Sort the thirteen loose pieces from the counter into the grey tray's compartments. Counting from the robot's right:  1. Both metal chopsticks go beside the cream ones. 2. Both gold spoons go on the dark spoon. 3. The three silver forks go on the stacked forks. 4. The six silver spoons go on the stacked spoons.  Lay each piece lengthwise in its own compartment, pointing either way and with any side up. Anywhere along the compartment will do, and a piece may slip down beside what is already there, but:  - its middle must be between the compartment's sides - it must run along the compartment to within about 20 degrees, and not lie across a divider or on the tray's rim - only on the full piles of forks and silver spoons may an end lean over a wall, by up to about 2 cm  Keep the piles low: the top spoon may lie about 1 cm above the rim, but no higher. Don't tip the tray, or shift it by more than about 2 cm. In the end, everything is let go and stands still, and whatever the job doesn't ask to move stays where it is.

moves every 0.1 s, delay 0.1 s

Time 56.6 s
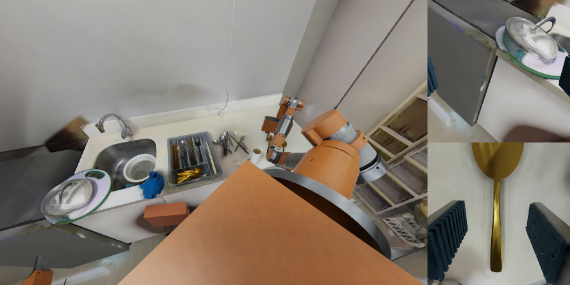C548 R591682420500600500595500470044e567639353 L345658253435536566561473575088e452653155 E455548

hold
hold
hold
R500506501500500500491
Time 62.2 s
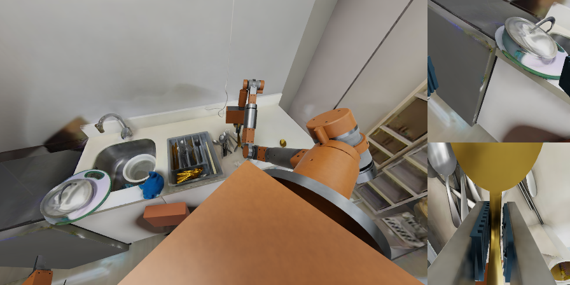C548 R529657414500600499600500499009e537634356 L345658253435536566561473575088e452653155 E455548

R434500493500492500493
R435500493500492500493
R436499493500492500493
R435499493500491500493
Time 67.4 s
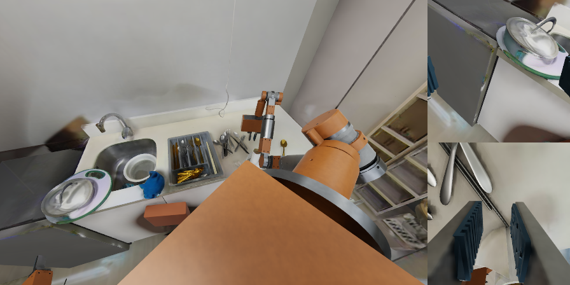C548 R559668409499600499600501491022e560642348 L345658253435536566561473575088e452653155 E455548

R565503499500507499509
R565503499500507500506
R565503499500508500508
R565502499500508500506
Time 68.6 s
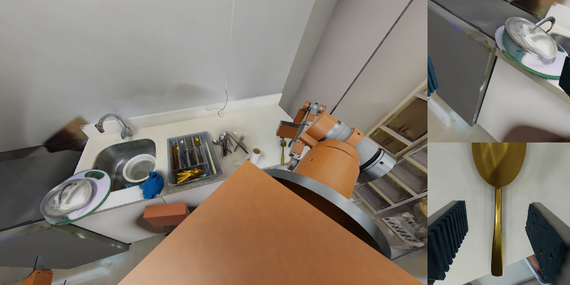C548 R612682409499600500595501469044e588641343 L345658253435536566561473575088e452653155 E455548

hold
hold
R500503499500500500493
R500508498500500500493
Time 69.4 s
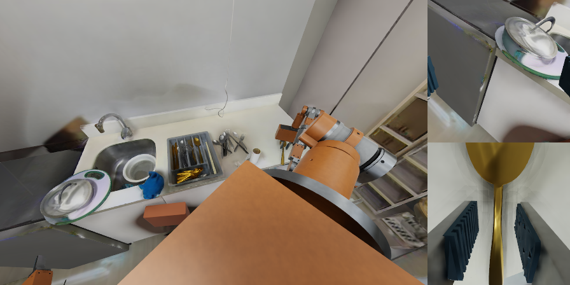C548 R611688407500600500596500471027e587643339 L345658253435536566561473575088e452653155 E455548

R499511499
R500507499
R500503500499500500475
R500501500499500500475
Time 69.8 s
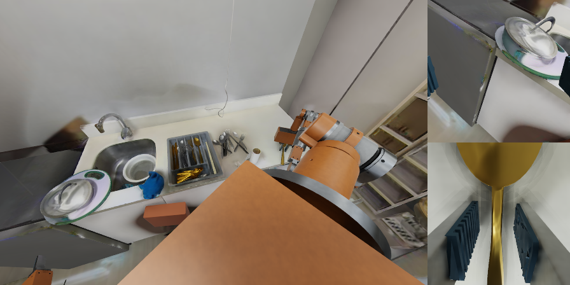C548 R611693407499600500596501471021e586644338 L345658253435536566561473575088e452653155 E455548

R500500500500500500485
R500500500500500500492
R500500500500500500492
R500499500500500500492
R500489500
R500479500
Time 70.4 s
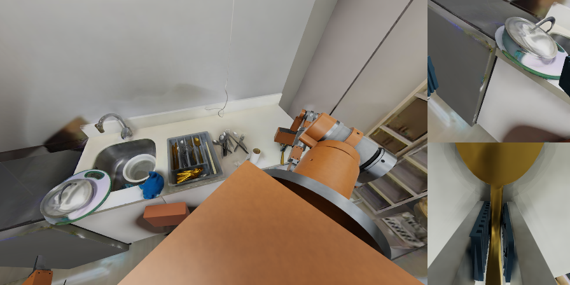C548 R611692407499600499596501471009e587643338 L345658253435536566561473575088e452653155 E455548

R501466501
R501457501
R501466502
R501479501
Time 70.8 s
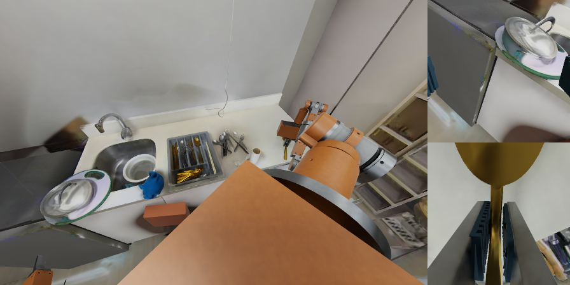C548 R611678407499600499596500471009e590641342 L345658253435536566561473575088e452653155 E455548

R501490501
R500498501
hold
hold
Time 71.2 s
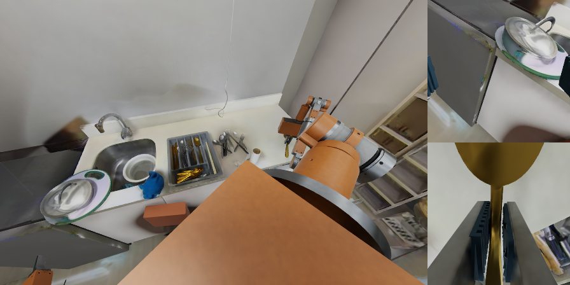C548 R611674407499600499596500471009e591639344 L345658253435536566561473575088e452653155 E455548

hold
R500488500
R500476500500499500492
R489462501501497499492
R477452501501495499492
R458470503501494500492
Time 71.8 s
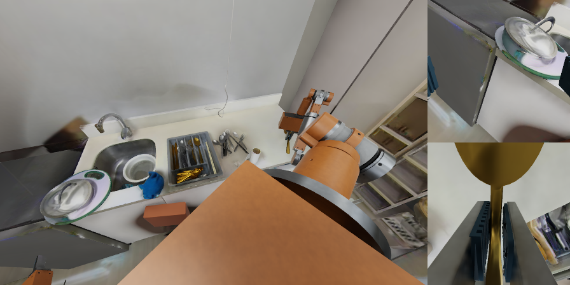C548 R608662406499600499596500474009e591637348 L345658253435536566561473575088e452653155 E455548

R442491502500494500492
R436499501500493500492
R435499502501493500492
R435499502500493500492
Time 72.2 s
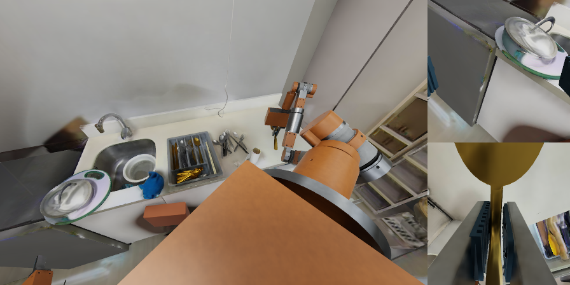C548 R584657407500600500599500483009e581637353 L345658253435536566561473575088e452653155 E455548

R435500501500492501492
R435500501501493501492
R435500501500493500492
R435500501500492500492
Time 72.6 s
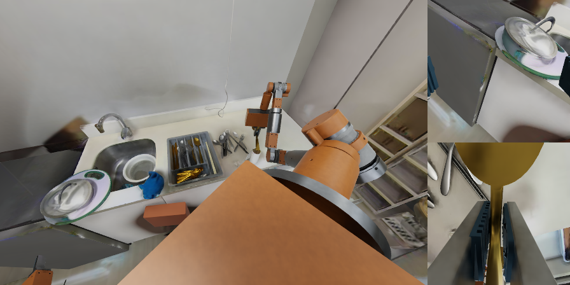C548 R556657407500600500600500493009e564639354 L345658253435536566561473575088e452653155 E455548

R435500501500493500492
R435500500500493500492
R435499500500492500492
R435499500500493500492
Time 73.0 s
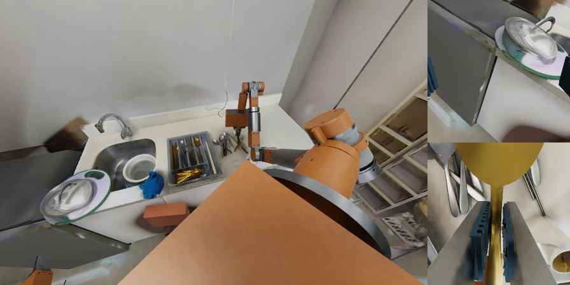C548 R528657408500600500600500504009e546637355 L345658253435536566561473575088e452653155 E455548

R435499500500493501492
R435500499499492501492
R436500499499493500492
R436499500500493500492
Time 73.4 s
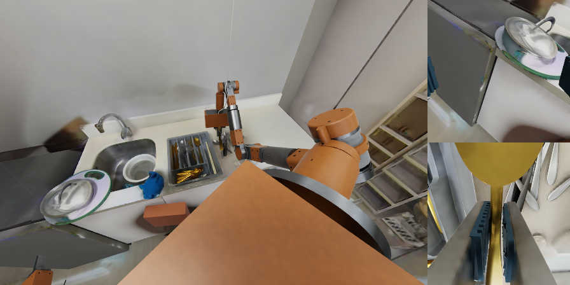C548 R500657408500600499599500514009e528632354 L345658253435536566561473575088e452653155 E455548

R435499500500492500492
R445511499500493500492
R456522498499494500492
R476534498499496500492
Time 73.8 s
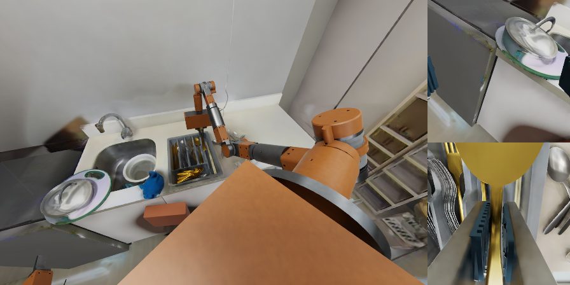C548 R475660408500600500597500524009e514626353 L345658252435536566561473575088e452653155 E455548

R493542498
R500539498
R501533498
R501523499
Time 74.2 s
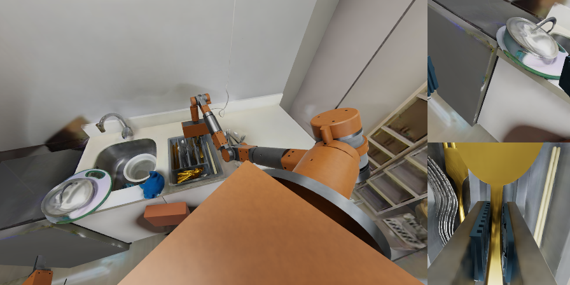C548 R471676408500600500596500527009e515628349 L345658253435536566561473575088e452653155 E455548

R501516498
R500508499500500500514
R501502500500500500507
hold
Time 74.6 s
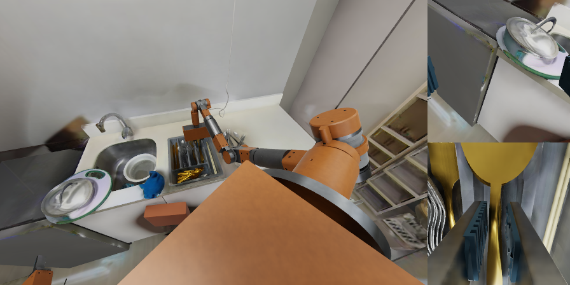C548 R471682408500600500596500527016e516630348 L345658253435536566561473575088e452653155 E455548

hold
hold
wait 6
R499489499
R499478500
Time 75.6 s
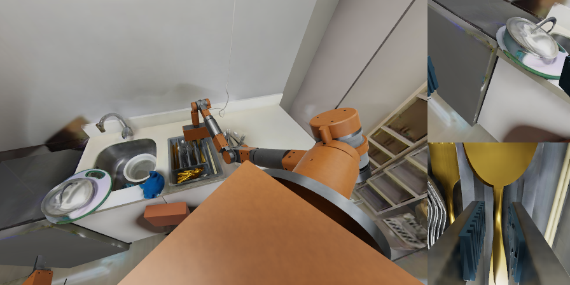C548 R471681408500600500596500526016e516630348 L345658253435536566561473575088e452653155 E455548

R509464497500502500500
R518453494500503500500
R535474489501506500500
R550498484501509500500
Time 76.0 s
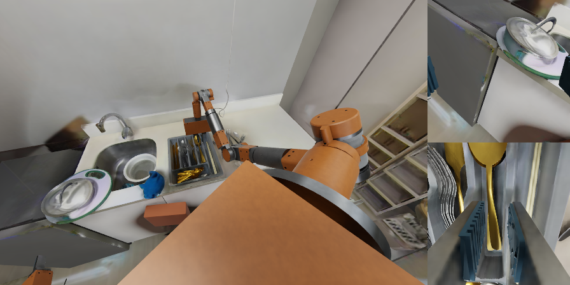C548 R477666405499600499597501523016e517630349 L345658252435536566561473575088e452653155 E455548

R557509479500510500513
R557511479500510500513
R551518482504509500521
R545524485509508500516
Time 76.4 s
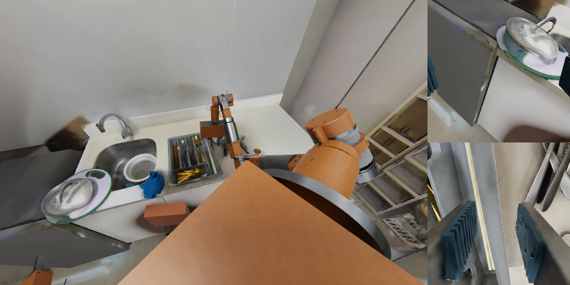C548 R500669397499600501600501509033e530641341 L345658253435536566561473575088e452653155 E455548

R528525489511505500507
R511525494512502500500
R503519496506500500500
R502515497
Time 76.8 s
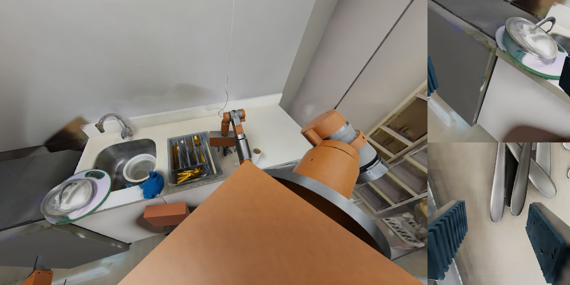C548 R510679394499599517600501502044e542650327 L345658253435536566561473575088e452653155 E455548

R500507500
hold
hold
hold
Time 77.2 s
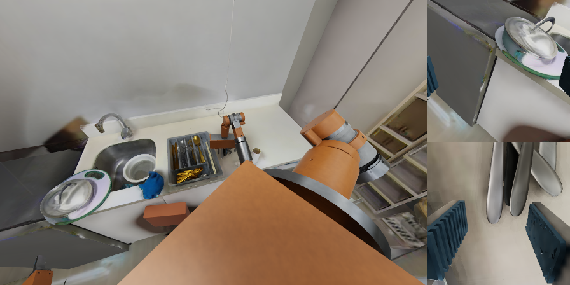C548 R510682394499599517600500503044e543651324 L345658253435536566561473575088e452653155 E455548

R499505499500501500463
R497510499500502502463
R497515498500502502473
R498518498499502502485
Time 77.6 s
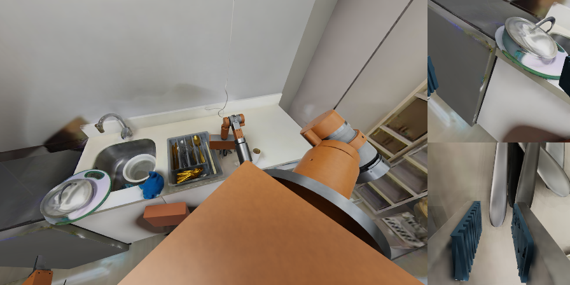C548 R509684394498598518600502501016e543651323 L345658253435536566561473575088e452653155 E455548

R499514498
R500509499
R500505500500500500519
R500501500500500500519
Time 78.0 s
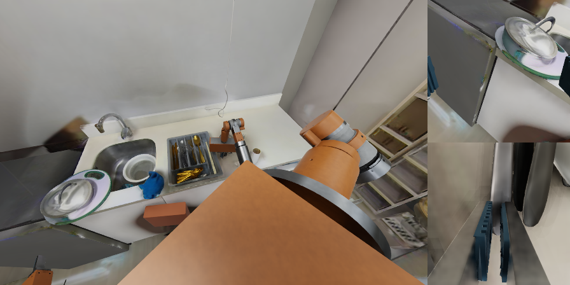C548 R509690394496598517600504499010e544652320 L345658253435536566561473575088e452653155 E455548

R500500500500500500511
hold
hold
hold
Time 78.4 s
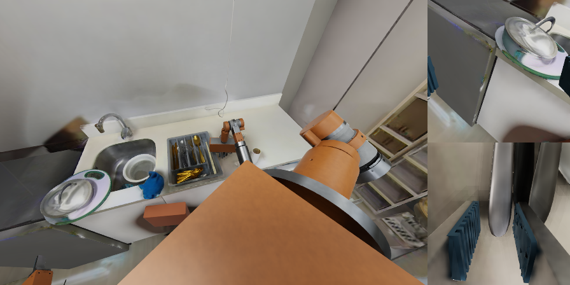C548 R509690394496598517600504499024e544652320 L345658253435536566561473575088e452653155 E455548

R500502500
R500506499
R500506499
R500504500
R500501500500500500476
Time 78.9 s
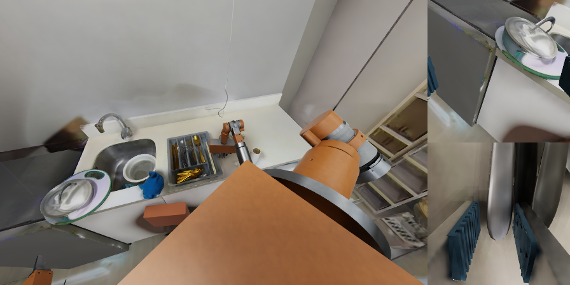C548 R509692394496598517600504499024e544652319 L345658253435536566561473575088e452653155 E455548

R500500500500500500476
R500500500500500500484
R500500500500500500485
R500500500500500500485
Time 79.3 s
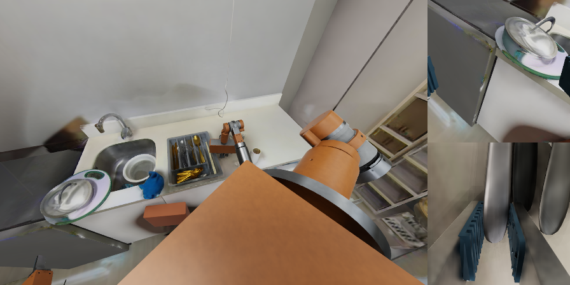C548 R509692394496598517600504499017e544652319 L345658253435536566561473575088e452653155 E455548

R500489500
R500479500500500499490
R500466501501500498490
R500457501501500498490
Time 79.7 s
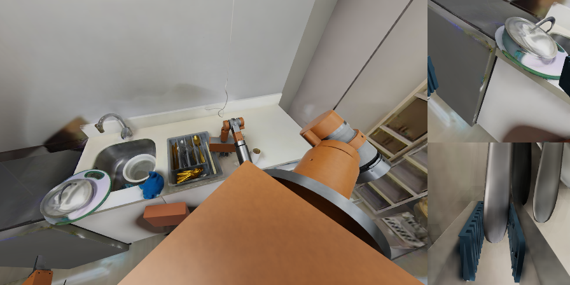C548 R509686393497599516600503499016e543651321 L345658253435536566561473575088e452653155 E455548

R499467502
R499480502500500499490
R500490501
R500497501
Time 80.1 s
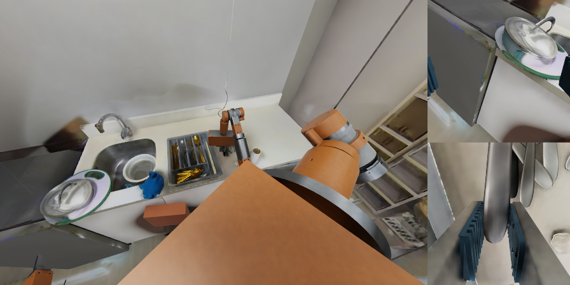C548 R508674393499599516600501499016e539649328 L345658253435536566561473575088e452653155 E455548

hold
hold
R496495499492500500490
R493490498484499500490
R471487497489496500490
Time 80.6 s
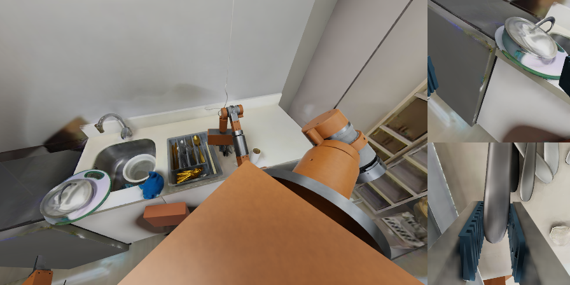C548 R508673392500600507600500500016e536647331 L345658253435536566561473575088e452653155 E455548

R451487494495494500490
R443490491498493500490
R441493492499494500490
R440494491499494501490
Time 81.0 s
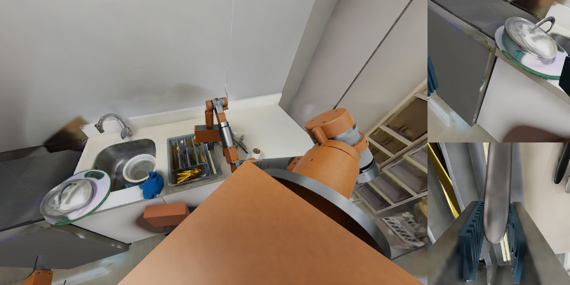C548 R488669390500600499600500508016e523640337 L345658253435536566561473575088e452653155 E455548

R442494490500493501490
R442494490500493500490
R441495489500493500490
R450504491497494500490
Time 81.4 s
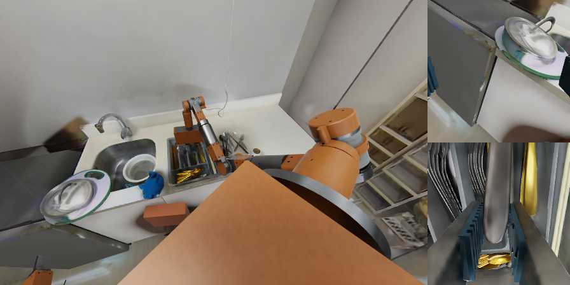C548 R463667386500600499598500517016e508632336 L345658253435536566561473575088e452653155 E455548

R459514492493495499490
R478521495494497498490
R495524498496499499490
R500519499
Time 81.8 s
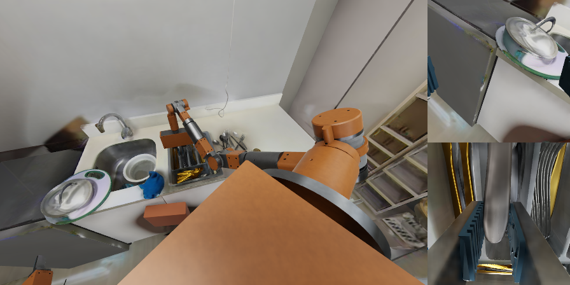C548 R448673383501600493597501524016e500625337 L345658252435536566561473575088e452653155 E455548

R501514499
R500507499500500499514
R500502500500500499507
hold
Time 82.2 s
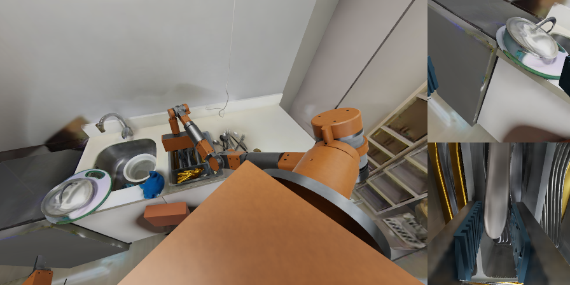C548 R449678383502600491597500524023e501625337 L345658253435536566561473575088e452653155 E455548

hold
hold
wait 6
R500489500502500501500
R500479500503500501500
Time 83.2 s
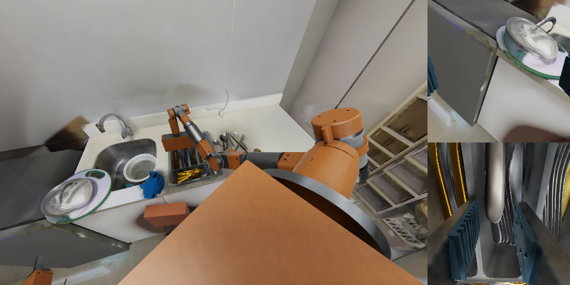C548 R449677383502600492597500523024e501626337 L345658252435536566561473575088e452653155 E455548

R515470504505502501500
R529465506506503502500
R543481510504504502500
R554499512502505500500
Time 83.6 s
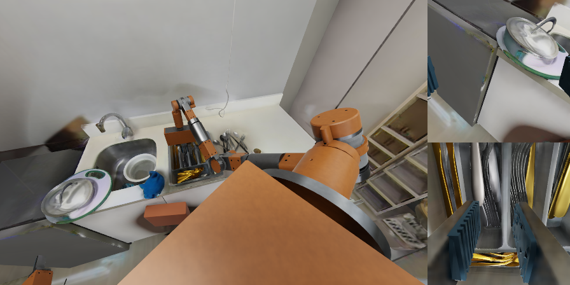C548 R457665385499600499598501521024e505629336 L345658252435536566561473575088e452653155 E455548

R559506512501505500500
R559506512500505500500
R559506511500505499505
R559506511500505500505
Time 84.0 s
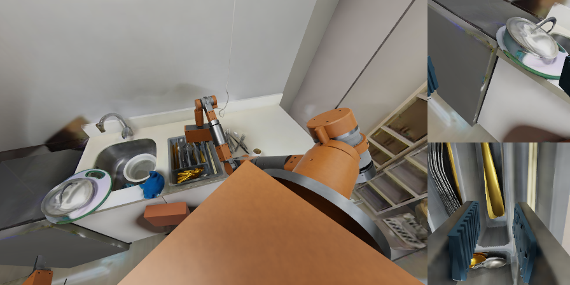C548 R482667390500600499599500513025e519637338 L345658253435536566561473575088e452653155 E455548

R559507511500505500511
R559507511500505499509
R554511510503505499511
R548515509506505500507
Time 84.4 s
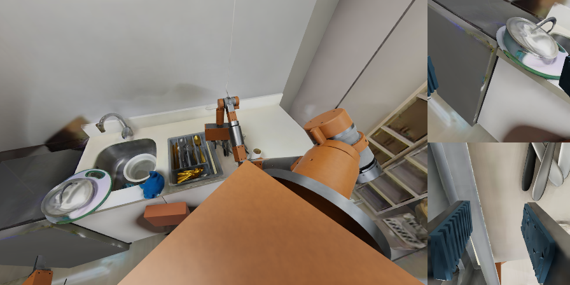C548 R507670395500600500600500506039e535643339 L345658253435536566561473575088e452653155 E455548

R529519505508503500500
R512522501511501500500
R504517498506500500500
R502513497
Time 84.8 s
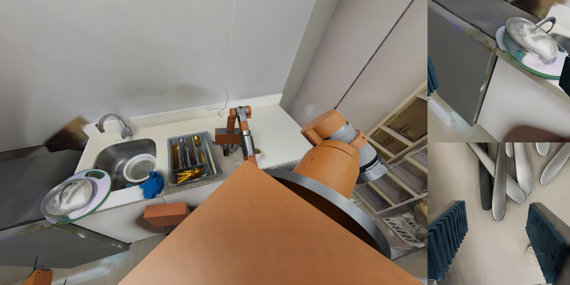C548 R518678397500599513600500502044e546649331 L345658253435536566561473575088e452653155 E455548

R500506499
hold
hold
hold
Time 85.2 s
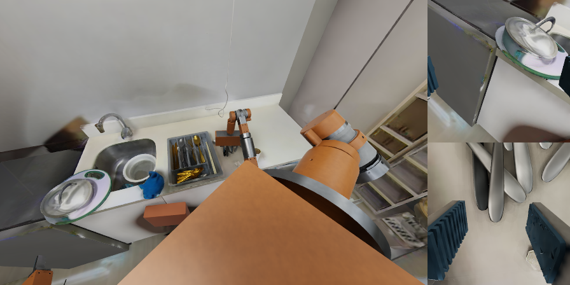C548 R518680397500599513600500502044e547650329 L345658253435536566561473575088e452653155 E455548

R499504500501500500493
R499509499502500500493
R499515498502501500483
R499519497502502500485
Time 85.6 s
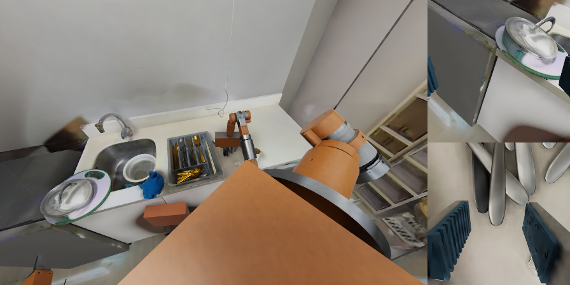C548 R517683397499599516600500502035e547651326 L345658253435536566561473575088e452653155 E455548

R499517497501501500492
R500515498
R500511499
R500508499
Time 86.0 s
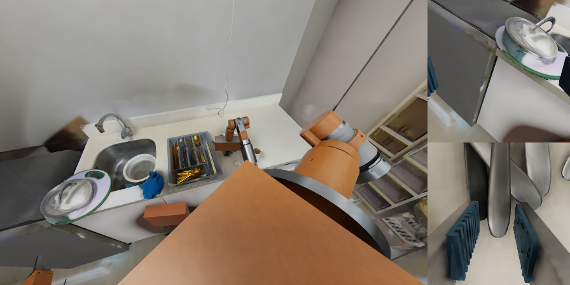C548 R517689396500598517600500500025e549652322 L345658253435536566561473575088e452653155 E455548

R500504499500500500475
R500501499500500500476
R500500500500500500484
R500500500500500500485
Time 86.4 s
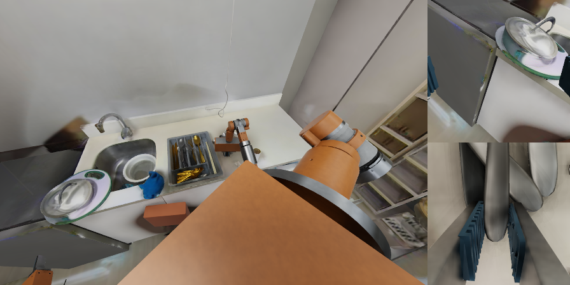C548 R517691396500599517600500500017e549652321 L345658252435536566561473575088e452653155 E455548

R500500500500500500485
R500491499492500500490
R499481499484500500490
R496473502481500500490
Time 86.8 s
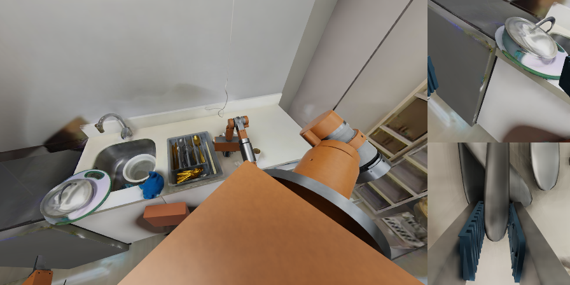C548 R517689395500600508600500501017e547651326 L345658253435536566561473575088e452653155 E455548

R496471499478500500490
R494472494484500501490
R493475487491500501490
R494481485499500500490
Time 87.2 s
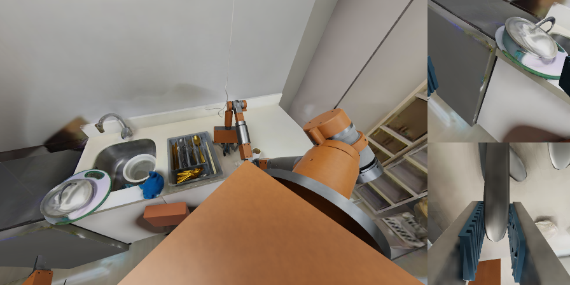C548 R515678392500598481600500500017e540644342 L345658252435536566561473575088e452653155 E455548

R495485485505500500490
R497489491518500500490
R499492498529500500490
R500495497522500500490
